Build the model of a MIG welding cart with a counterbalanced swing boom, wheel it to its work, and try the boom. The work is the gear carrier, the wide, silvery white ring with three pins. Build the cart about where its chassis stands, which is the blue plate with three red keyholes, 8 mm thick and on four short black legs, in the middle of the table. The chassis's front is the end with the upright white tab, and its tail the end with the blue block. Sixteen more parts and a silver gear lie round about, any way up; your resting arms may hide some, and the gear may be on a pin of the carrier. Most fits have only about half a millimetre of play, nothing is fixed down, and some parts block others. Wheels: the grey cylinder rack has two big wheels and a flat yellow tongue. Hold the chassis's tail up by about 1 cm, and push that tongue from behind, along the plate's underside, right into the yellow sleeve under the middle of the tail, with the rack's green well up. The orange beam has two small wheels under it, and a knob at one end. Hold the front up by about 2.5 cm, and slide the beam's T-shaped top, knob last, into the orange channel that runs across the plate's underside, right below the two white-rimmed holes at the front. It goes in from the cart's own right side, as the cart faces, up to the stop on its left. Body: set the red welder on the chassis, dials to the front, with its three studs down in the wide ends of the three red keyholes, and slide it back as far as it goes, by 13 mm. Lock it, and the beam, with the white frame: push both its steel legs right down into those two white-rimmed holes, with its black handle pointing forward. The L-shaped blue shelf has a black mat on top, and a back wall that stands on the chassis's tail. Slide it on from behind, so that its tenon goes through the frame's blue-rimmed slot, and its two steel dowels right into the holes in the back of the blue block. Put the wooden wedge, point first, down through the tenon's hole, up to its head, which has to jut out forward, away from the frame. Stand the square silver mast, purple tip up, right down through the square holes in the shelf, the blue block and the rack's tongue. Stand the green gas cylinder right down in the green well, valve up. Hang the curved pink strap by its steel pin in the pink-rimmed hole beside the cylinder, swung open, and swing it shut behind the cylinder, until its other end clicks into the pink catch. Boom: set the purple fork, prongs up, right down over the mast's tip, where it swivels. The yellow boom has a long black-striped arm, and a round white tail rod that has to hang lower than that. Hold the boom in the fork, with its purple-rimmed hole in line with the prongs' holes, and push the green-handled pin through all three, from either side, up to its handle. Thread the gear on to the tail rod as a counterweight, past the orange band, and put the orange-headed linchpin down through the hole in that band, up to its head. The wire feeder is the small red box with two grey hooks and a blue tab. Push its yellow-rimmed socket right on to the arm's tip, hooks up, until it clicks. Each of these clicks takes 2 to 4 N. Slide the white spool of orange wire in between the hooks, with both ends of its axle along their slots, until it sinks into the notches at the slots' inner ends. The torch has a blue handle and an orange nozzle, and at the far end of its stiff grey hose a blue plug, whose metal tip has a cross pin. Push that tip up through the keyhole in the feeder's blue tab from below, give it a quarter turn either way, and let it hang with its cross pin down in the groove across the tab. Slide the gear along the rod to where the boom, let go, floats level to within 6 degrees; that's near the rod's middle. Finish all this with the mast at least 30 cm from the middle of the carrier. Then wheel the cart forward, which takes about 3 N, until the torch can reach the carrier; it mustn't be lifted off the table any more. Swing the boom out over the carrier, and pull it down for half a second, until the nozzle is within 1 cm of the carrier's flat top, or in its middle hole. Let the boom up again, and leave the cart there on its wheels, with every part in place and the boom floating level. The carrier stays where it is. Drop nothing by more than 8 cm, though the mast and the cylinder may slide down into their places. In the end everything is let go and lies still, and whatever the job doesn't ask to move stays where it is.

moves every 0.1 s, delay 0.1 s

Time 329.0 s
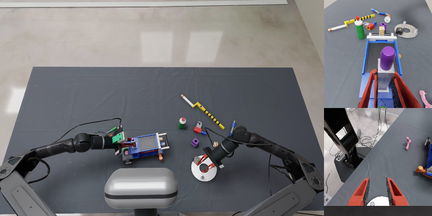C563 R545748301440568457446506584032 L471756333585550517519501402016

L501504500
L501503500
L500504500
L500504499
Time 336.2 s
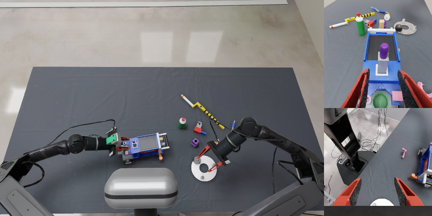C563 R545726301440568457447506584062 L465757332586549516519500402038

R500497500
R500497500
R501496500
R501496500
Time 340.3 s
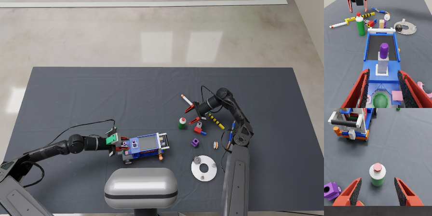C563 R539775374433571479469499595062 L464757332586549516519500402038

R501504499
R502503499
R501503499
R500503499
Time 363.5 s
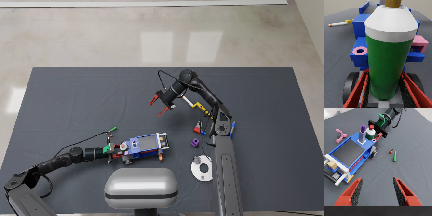C563 R494742370438571466433476570058 L458783331595527518519500402036

L504501501
L504501500
L503501500
L502501500
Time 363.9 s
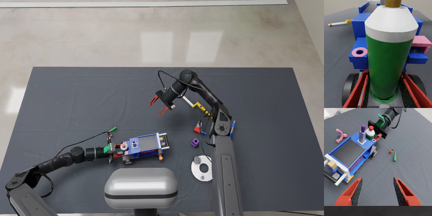C563 R494742370438571466433476570058 L459784331595527518519500402036

hold
hold
hold
hold
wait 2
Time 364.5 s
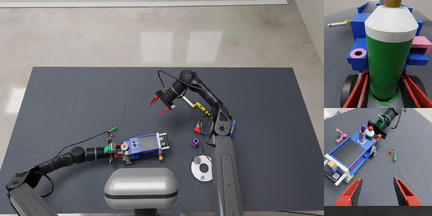C563 R494742370438571466433476570058 L460784331595527518519500402036

hold
L500501500
L500502500
hold
L501501499
L501502500
L501502500
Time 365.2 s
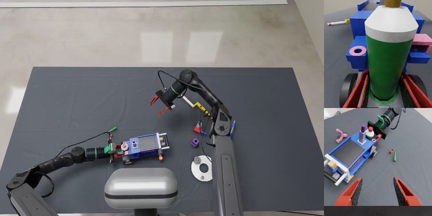C563 R494742370438571466433476570058 L460785331595527518519500402036

L500502500
L500502499
L500502499
hold
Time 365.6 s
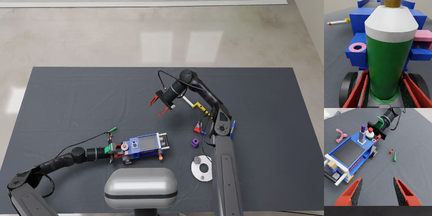C563 R494742370438571466433476570058 L460786331595527518519500402036

L500501500
L500502500
L500503500
L500503500
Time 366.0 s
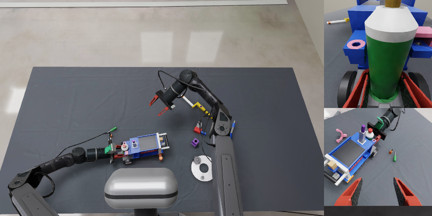C563 R494742370438571466433476570058 L460786331595527518519500402036

L500502500
L500502500
hold
L500501500
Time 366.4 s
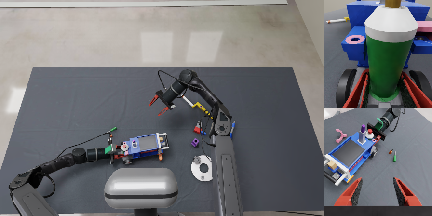C563 R494742370438571466433476570058 L460788331595527518519499402036

L500501500
L500502500
L500503500
L500502500
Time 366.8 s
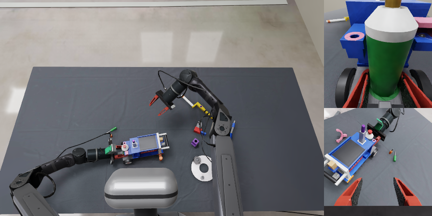C563 R494742370438571466433476570058 L460788331595527518519500402036

L500503500
L500503500
L501502501
L501501501
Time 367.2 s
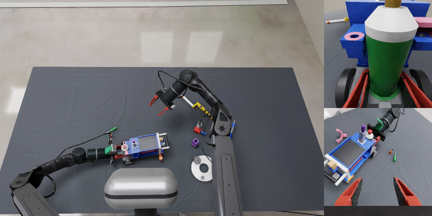C563 R494742370438571466433476570058 L460788331595526517518500402036

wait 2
L500501501500500500524
L500501501500500500524
L500501500500500500520
hold
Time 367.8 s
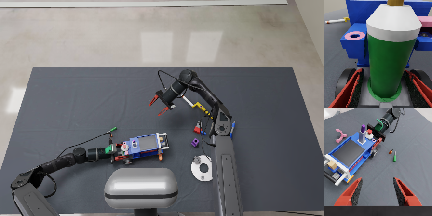C563 R494742370438571466433476570058 L461788331595526517518500402056

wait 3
L493496499
L487491497
L483491498
L481492497
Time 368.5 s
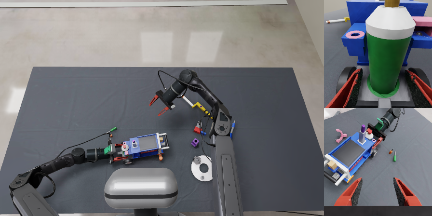C563 R494742370438571466433476570058 L459788331595526517518500402058

L482493498501500501500
L483492497
L485493498501500502500
L485495496501500503492
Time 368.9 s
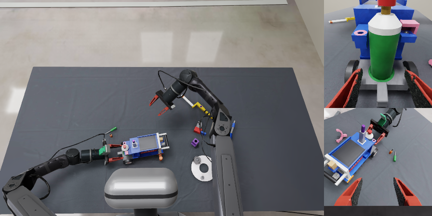C563 R494742370438571466433476570058 L453786329595527518518500402058

L485497494501500503492
L484499493501500504495
L484500492501500504500
L484499492501501504500
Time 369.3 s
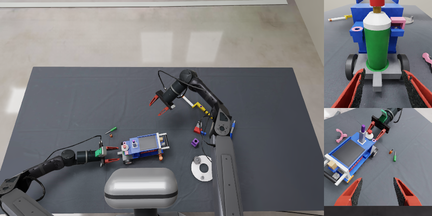C563 R494742370438571466433476570058 L448785326594530517517502401051

L483499493501500504500
L488499496
L490500493501500504491
L491501489501501505491
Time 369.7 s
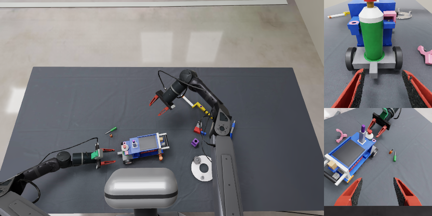C563 R494742370438571466433476570058 L444785324593534517517504401051

L490501487502501506494
L489502488502501507500
L489502488502501506500
L491501490502500505500
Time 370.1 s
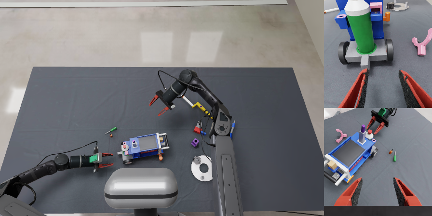C563 R494742370438571466433476570058 L441786319590542515514508401041

L494502489501500506491
L498502486502501507491
L500502485502501507495
L500502484502501506500
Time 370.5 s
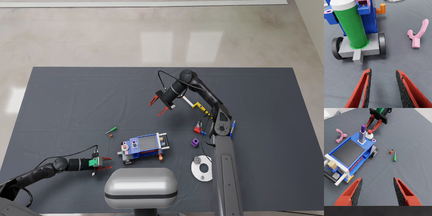C563 R494742370438571466433476570058 L440787314586549516512511401033

L500502484502502506500
L500501490501501504500
L503501492502501504500
L506502491502500505500
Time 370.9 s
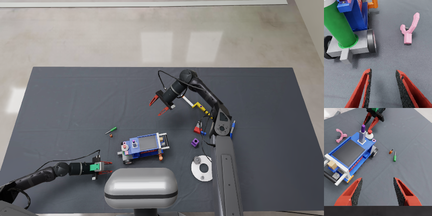C563 R494742370438571466433476570058 L440788310582555515509514401033

L509501487502501505500
L509501487502502505500
L509501487502502505500
L509501487502502505500
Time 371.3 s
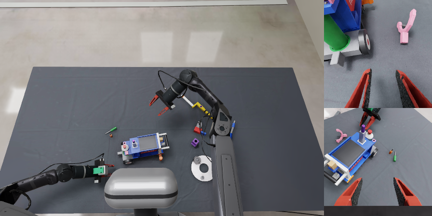C563 R494742370438571466433476570058 L443789306578561517508517402033

L507501489501502503500
L509501491500501503500
L511502492500501503500
L514501491501502503500
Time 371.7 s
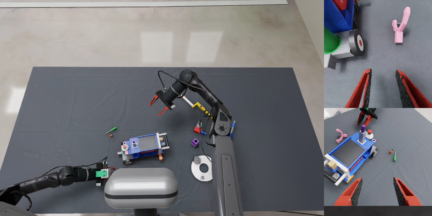C563 R494742370438571466433476570058 L446790303574565517507518402033

L514501491501502503500
L513501492501502502500
L511501493501501502500
L510501493
